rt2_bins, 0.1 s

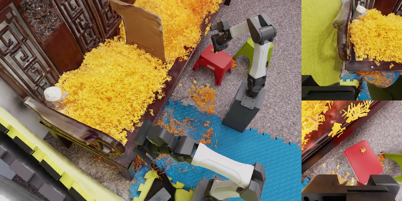R 284 -556 301, 35 -32 -88, -67 -74 0, 21. L 337 316 569, 75 2 -66, 2 -100 0, 73. Camera 149 631 1592, 23 -45 -86, -89 -46 0

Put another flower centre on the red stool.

0 127 118 121 127 129 123 196 128 128 128 128 128 128 3
